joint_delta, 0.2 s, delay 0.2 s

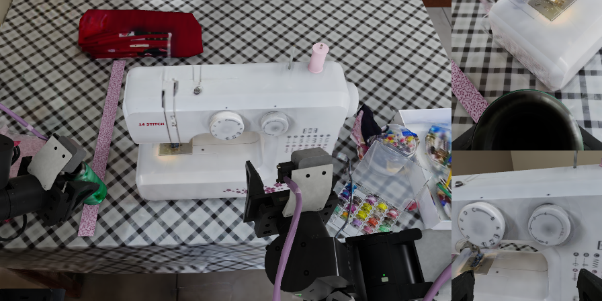R joints 90 84 46 8 73 35, 163 -69 249, 96 24 -14, 23 -97 -10, 68. L joints -30 40 20 -21 9 8, 200 248 134, 56 -51 -66, -68 -74 0, 43. Camera -86 4 712, 51 -1 -86, 0 -100 1

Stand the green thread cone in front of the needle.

R500500500500500500501 L299521481534379391488
